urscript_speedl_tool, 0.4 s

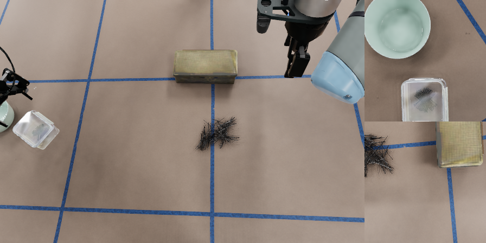R 197 549 376, 0 100 0, 15 0 99, 88. L -495 582 293, 0 100 0, 57 0 82, 87. Camera 706, -10 92 39, 99 10 0

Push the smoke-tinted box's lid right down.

speedl(in_tool([0.000, 0.000, 0.000, 0.00, 0.00, 0.00]), a=5) # right
rq_move(0) # right
speedl(in_tool([0.000, 0.000, 0.000, 0.00, 0.00, 0.00]), a=5) # left
rq_move(0) # left
